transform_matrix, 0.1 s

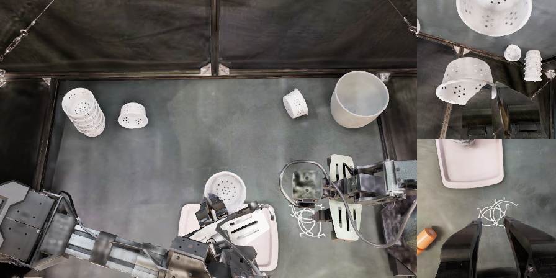R 25 -190 157, 3 32 -95, 100 -8 1, 26. L 20 16 241, 71 18 -68, -40 90 -18, 2. Camera -172 11 955, 40 1 -92, 0 -100 -1
right matrix: 0.072 0.997 0.034 0.025 0.943 -0.079 0.323 -0.190 0.325 0.009 -0.946 0.157; gripper: 0.026
left matrix: -0.585 -0.399 0.706 0.020 -0.397 0.900 0.179 0.016 -0.707 -0.176 -0.685 0.241; gripper: 0.002

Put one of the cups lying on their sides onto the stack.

right gripper: 0.028
left matrix: -0.573 -0.393 0.719 0.015 -0.396 0.901 0.178 0.013 -0.718 -0.183 -0.672 0.236; gripper: 0.000
